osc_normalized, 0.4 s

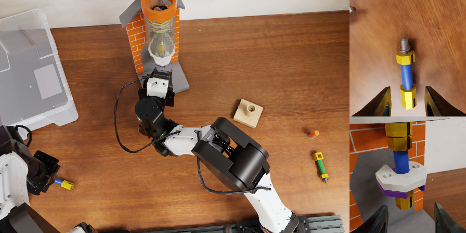R 461 28 139, 97 -25 -6, -25 -97 -2, 42. L 191 369 57, 1 0 -100, 89 -46 0, 32. Camera 23 29 893, 37 -3 -93, -8 -100 0

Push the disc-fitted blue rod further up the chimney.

[0.073, -0.017, 0.001, -0.005, -0.009, -0.017, 0.17, 0.000, 0.000, 0.000, 0.000, 0.000, 0.000, 0.37]
